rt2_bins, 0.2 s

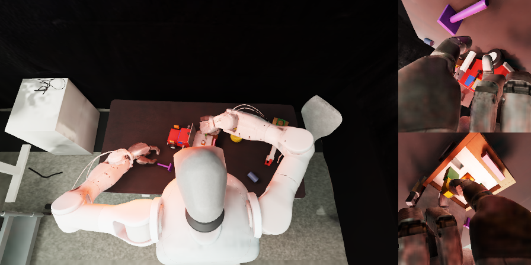R 447 -42 140, 24 -1 -97, -30 -95 -6, 6, tips -46 -86 191, -45 -99 192, -28 -77 96, -8 -81 90, 9 -89 81. L 340 246 64, -14 -57 -81, 98 -21 -2, 26, tips -51 76 194, -51 112 195, -29 79 95, -10 81 92, 9 88 82. Camera -14 21 1248, 38 -2 -92, -5 -100 0

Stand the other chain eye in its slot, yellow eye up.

0 127 127 117 120 128 130 255 128 128 128 128 128 128 128 128 128 128 128 128 128 128 128 118 131 117 148 119 102 187 128 128 128 128 128 128 128 128 128 128 128 128 128 128 128
